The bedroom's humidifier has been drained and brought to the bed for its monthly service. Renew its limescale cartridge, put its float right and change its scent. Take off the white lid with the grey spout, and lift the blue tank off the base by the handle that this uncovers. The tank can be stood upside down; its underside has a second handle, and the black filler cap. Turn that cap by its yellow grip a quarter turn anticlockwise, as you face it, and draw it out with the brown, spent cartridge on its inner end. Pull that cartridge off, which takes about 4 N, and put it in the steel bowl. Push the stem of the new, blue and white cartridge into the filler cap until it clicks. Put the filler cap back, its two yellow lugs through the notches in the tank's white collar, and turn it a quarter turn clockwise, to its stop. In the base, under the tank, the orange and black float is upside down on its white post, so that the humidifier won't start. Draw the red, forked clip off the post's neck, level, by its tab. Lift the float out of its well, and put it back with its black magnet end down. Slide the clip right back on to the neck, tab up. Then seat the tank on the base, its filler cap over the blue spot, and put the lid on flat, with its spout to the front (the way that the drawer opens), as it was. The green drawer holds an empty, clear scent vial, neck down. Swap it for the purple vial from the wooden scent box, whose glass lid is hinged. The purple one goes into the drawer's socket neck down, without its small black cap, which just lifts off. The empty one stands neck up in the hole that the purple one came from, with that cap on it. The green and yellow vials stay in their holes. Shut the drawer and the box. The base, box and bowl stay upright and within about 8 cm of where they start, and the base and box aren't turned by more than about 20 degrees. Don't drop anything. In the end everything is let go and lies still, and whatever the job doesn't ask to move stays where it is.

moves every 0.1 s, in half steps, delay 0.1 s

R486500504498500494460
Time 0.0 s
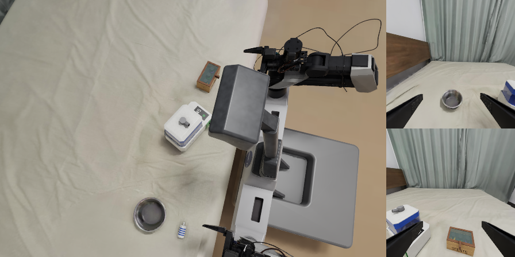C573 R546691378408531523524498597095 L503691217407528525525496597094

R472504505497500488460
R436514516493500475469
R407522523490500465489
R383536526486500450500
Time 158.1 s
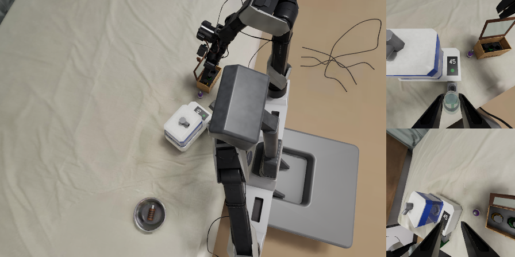C573 R509714372460579454521557580028 L521719330478595524563494577024

R499494488491502498500 L449416481552470461490
R496488478483504498500 L436438478555466460490
R493472458468508496500 L441456475555466458490
R490460442455512496500 L443464474553468459490
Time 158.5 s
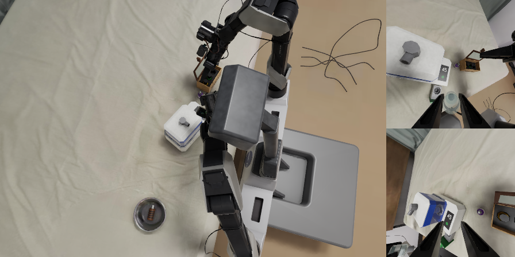C573 R508713371460577450522561576028 L516707329495586550544457579024

R489452428445514494500 L443464474552468461490
R487448423441516496500 L443466474552466461490
R492446419438514494500 L445470474553468459490
R494446419439512496500 L445474474551470459490
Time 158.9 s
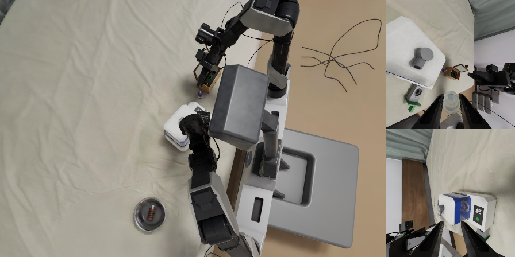C573 R505704358455556430534583544028 L507701326505563578509422562024

R491452422443512497500 L448482475548470462490
R491458422445514496500 L452488478544472463490
R488466420453510496500 L464494481535478470490
R485474417457508495500 L469500486528482474490
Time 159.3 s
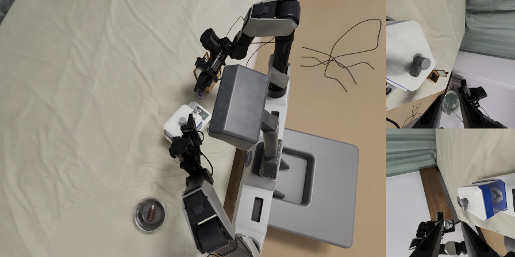C573 R502694345447526419539592505028 L497694322499527596471408526024

R487484429472502497500 L481502493518488483490
R490496447485498498500 L488504495512492491490
R496502472495496497500 L498504499505496495490
R501502489 L500504500
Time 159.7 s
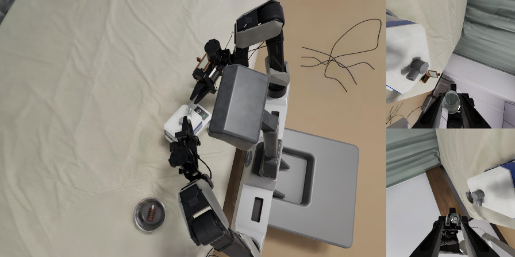C573 R499691335445515418540591490028 L493694320493515599460409511024

R501498496
R501498496
R501498496
hold
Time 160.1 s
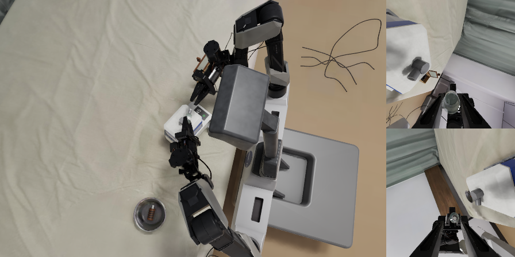C573 R499692334446515417541591490028 L493694320493515599459409511024

hold
hold
hold
R499508488
R498516476
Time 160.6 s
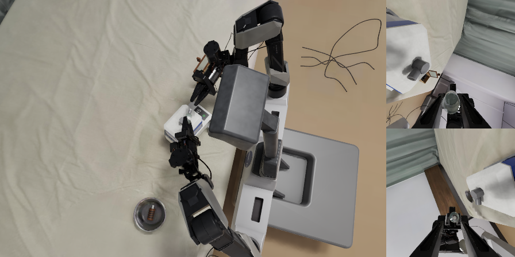C573 R499692334446515417540591490028 L493694320493515599459409511024

R488516464
R480514458
R480506466
R489508476
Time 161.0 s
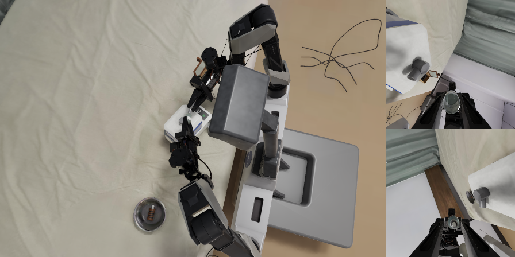C573 R496693328445514418539591490028 L493694320493515599459409511024

R497506488499500496490
R498504494499500496490
R499500498500500500494
hold
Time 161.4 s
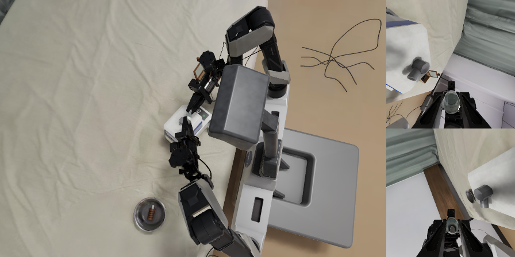C573 R495694325446515417541591490019 L493694320493515599459409511024

hold
hold
R500500500500500500487
R500500500500500500487
R500500500500500500494
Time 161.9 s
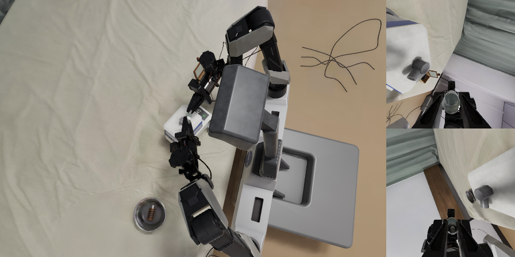C573 R495694325446515417541591489012 L493694320493515599459410511024

R500500500500500500495
R500500500500500500495
hold
hold
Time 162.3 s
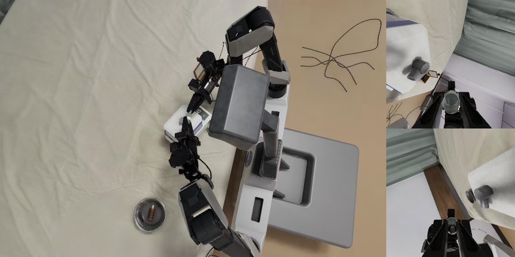C573 R495694325446515417541591489012 L493694320493515599459410511024

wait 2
L500500500500500500520
L500500500500500500520
L500500500500500500514
hold
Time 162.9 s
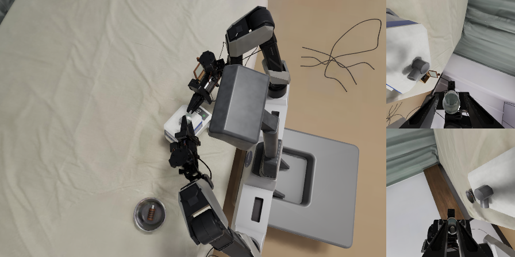C573 R495694325446515417541591489012 L493694320493515599459410511041

hold
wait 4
R511500516 L501496487
R522498533504500499490 L499492473
R530514571527500499490 L501488458501500502500
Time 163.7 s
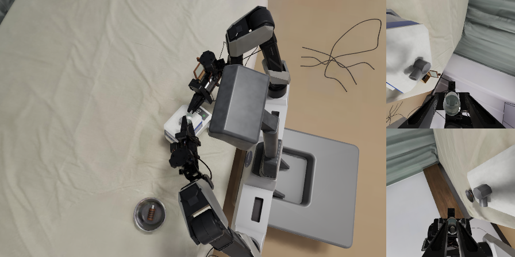C573 R495694326446515417541590489012 L494695320493516599459410512042

R531522597547498497490 L500482448
R530526618559500496490 L500484456
R534530630567500496490 L498486469
R542542640575498492490 L498488486
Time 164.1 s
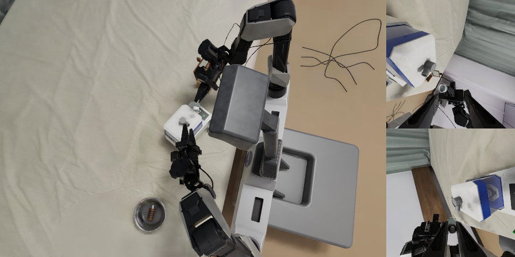C573 R503702341451541423544588519012 L494694312494517598458410513042

R547546647578498489490 L498492494
R548546646578498489490 L499494498
R541542634570500489490 L499494498
R540546622566498490490 L499496498
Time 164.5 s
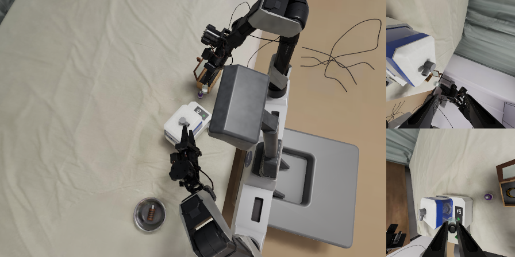C573 R512712367457577453546564562012 L494693311493516598459410512042

R543552619565498488490 L499496498
R544552616563500489490 L499496498
R546550614563498489490
R538558602556498491490
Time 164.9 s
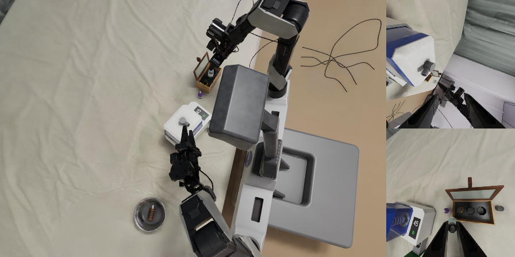C573 R519720388463592487546530583012 L494693310493516598459410512042

R530570587545500492490
R516582552523500494490
R503588520505502495490
R499570504
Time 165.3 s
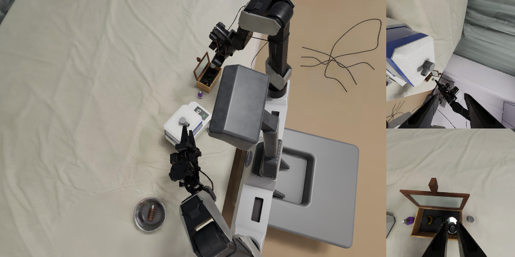C573 R523733405466592518545499589012 L494693310493516599459409512042

R502550499
R501524498
R502510499
hold
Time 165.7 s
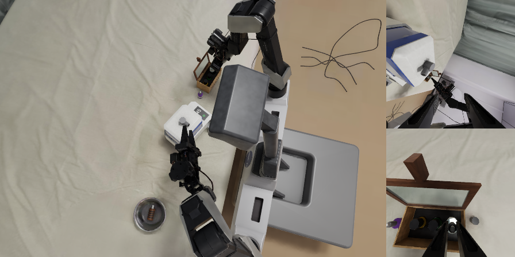C573 R523741405468593517545500589012 L494693310493516599459409512042

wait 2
R504504499502504501490
R505508496502508501490
R509512493500508500490
R509514493500508500490
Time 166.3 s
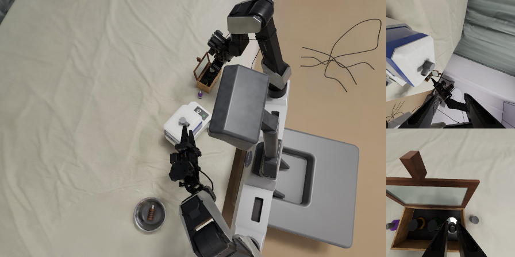C573 R523742405468593519548499588012 L494693310493516599459409512042

R505516496
R503518497
R502514499
R504514499
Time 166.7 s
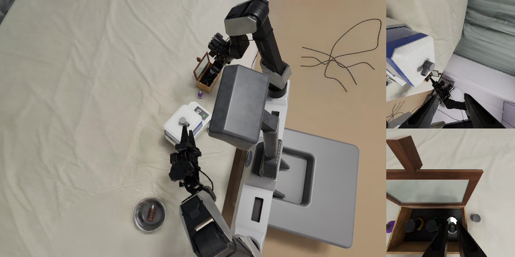C573 R524745405468592520551499586012 L494693310493516599459409512042

R502514499
R502514499
R502514499
R502516499
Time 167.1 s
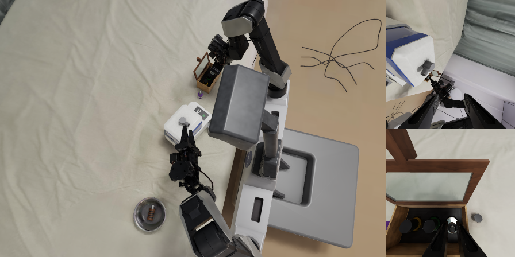C573 R524747405468593520551499586012 L494693310493516599459409512042

R501514498
R501514498
R502516499
R502514499
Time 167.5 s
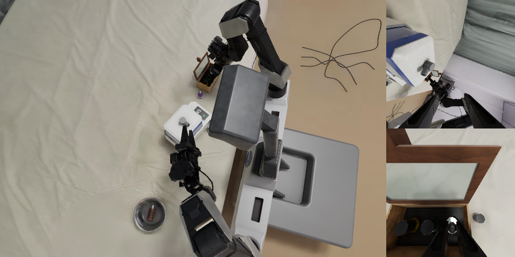C573 R524749405468592520551499586012 L494693310493516599459409512042

R502514499
R502512499
R502508499
R502504499
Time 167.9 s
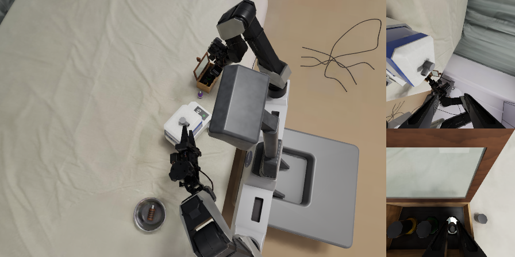C573 R524751405468593520551499586012 L494693310493516599459409512042

hold
hold
R500502500500500500514
R500500500500500500512
R500500500499500498510
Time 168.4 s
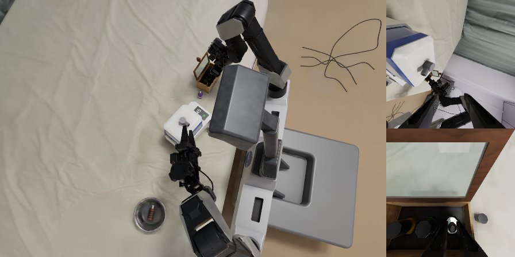C573 R524752405468593520551499586013 L494693310493516599459409512042

hold
hold
hold
hold
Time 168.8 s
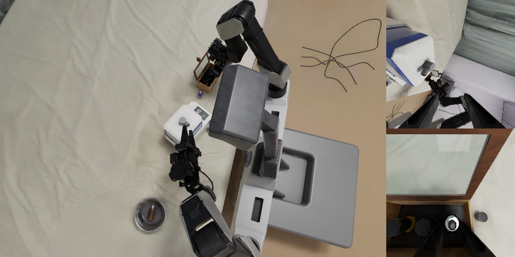C573 R524752405469593520551499586023 L494693310493516599459409512042

hold
R499484502501500502500
R497466505
R494450500
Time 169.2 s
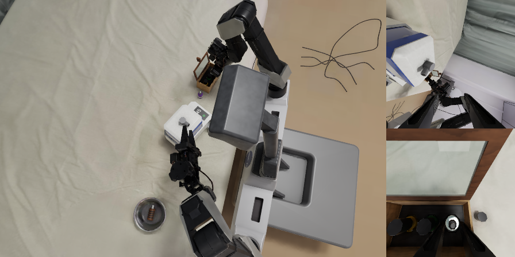C573 R524751405469593520551499586023 L494693310493516599459409512042

R488442495
R483454476
R474468459
R465482425
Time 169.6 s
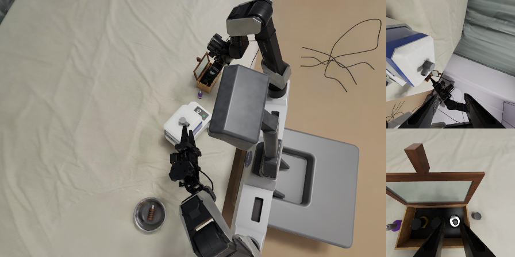C573 R523742402469593521553498585023 L494693310493516599459409512042

R458488400498496501500
R454494384496492499500
R454498384495490497500
R460508405495490497500
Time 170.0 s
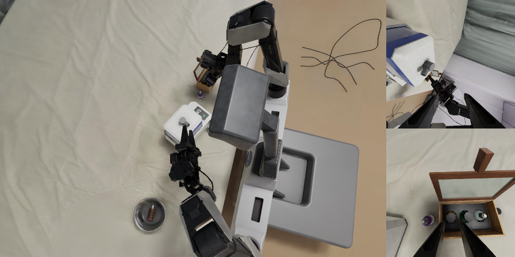C573 R517740387470593521554499584023 L494693310493516599459409512042

R465518425498492499500
R479526462
R488528485
R496518501
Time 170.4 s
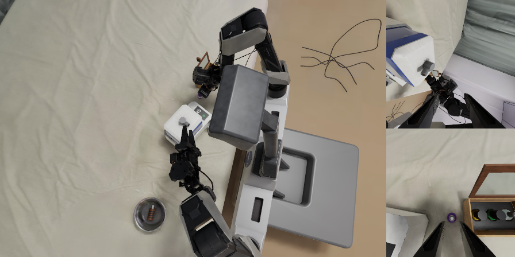C573 R509743373469593518551500586023 L494693310493516599459409512042

R501508502
R501502504
hold
hold
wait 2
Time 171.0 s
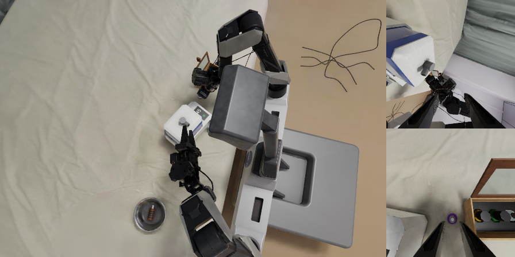C573 R509744373470594518551499586023 L494693310493516599459409512042

hold
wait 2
R502514499
R506528498498500499500
R502540501
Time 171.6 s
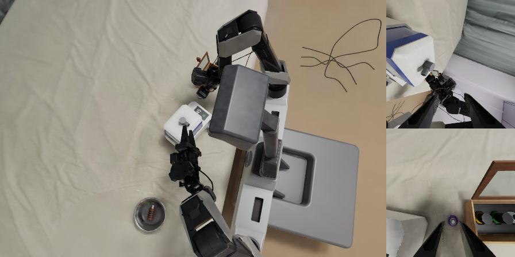C573 R508744373469593518551500586023 L494693310493516599459409512042

R493542506499500498500
R491534507
R497526503
R501514502501500498495
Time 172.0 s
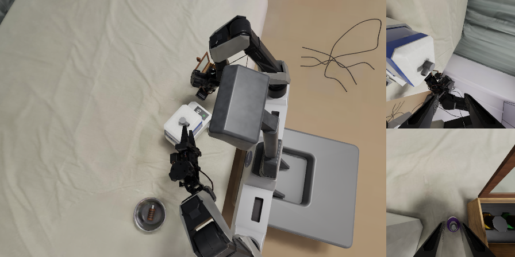C573 R507751374469594517551501586023 L494693310493516599459409512042

R500506500499500498495
hold
hold
hold
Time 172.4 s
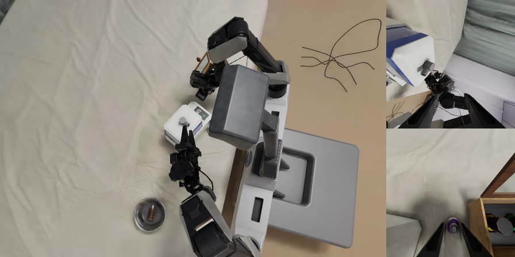C573 R507753374469594517551501586019 L494693310493516599459409512042

hold
R500500500502500499487
R500500500500500500487
R500500500500500500494
R500500500500500500495
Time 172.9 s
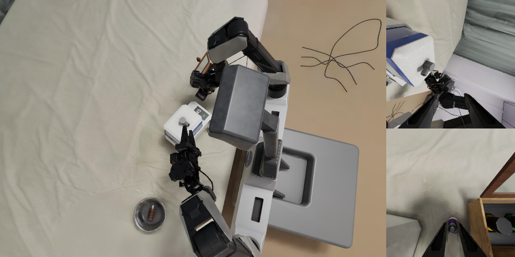C573 R507753374470594517551501586012 L494693310493516599459409512042

R500500500500500500495
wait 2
R502482499
R501462498
R497418497
R489384497502500506490
R483358490494500510490
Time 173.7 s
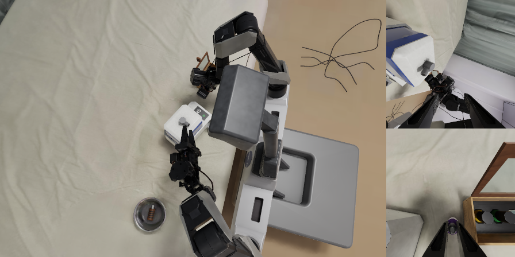C573 R509744374474595518551498586012 L494693310493516599459409512042

R483350482487500512490
R477362463465504516490
R475378447449506518490
R473412441443508518490
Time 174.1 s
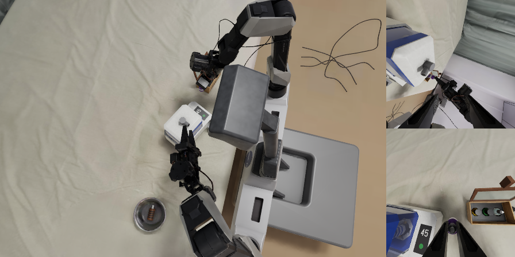C573 R507722370470595507551510585012 L494693310493516599459409512042

R473440439440508516490
R479460437437508513490
R484466440439506511490
R486470440439506511490
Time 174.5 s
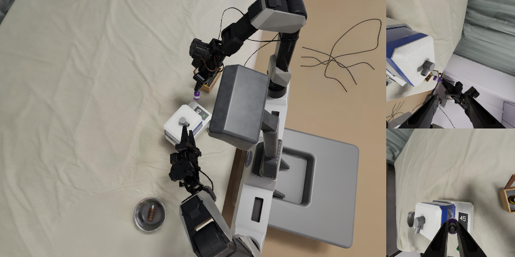C573 R502709356460586467551550570012 L494693310493516599459409512042

R483470438439508511490
R484470434438506509490
R487468429438502509490
R487470431441502510490
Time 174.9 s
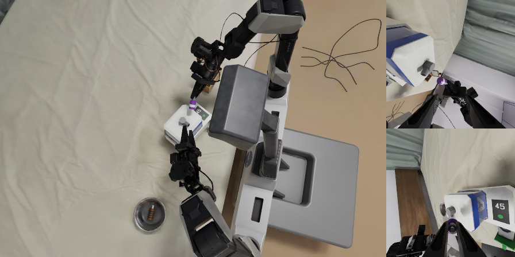C573 R498700341451555433548582532012 L494693310493516599459409512042

R490474432442502510490
R495482443452500507490
R497488451460498505490
R499496465474500503490 L500502508
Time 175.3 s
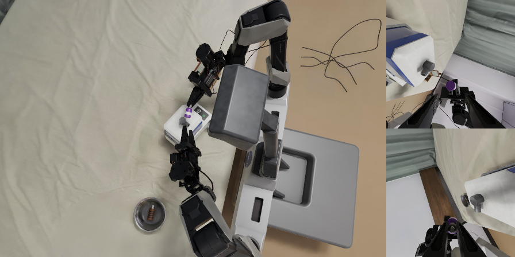C573 R495694331446526420542591501012 L494693310493516599459409512042

R500504477486500502490 L502504516
R503506487493500498490 L504506514
R500502494 L505506509
R503500497 L501504504
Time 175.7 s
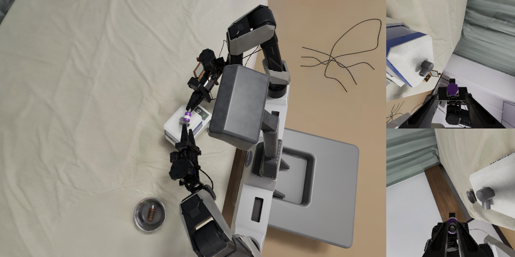C573 R494693327445514418540591489012 L494693311493515599459409511042

hold
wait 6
L499500513
L499500525
L500504537
